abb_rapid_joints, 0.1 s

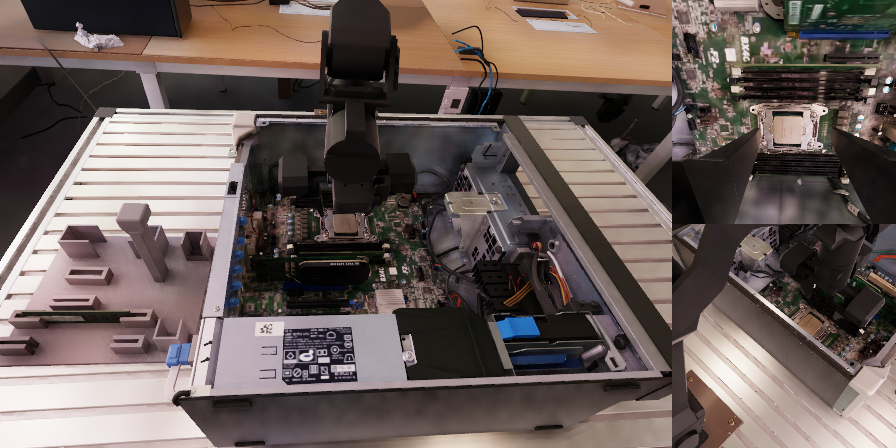R joints -8 108 84 -67 -2 -5, 345 -40 61, 0 3 -100, -4 -100 -3, 64. Camera 739 -124 470, -66 12 -74, 11 99 6
MoveAbsJ [-7.5,107.9,84.3,-66.7,-1.9,-5.5], vmax, fine, tool0;
g_MoveTo 64.2;

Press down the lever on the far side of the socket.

MoveAbsJ [-6.0,104.1,85.2,-71.3,-0.8,-3.9], vmax, fine, tool0;
g_MoveTo 80.4;
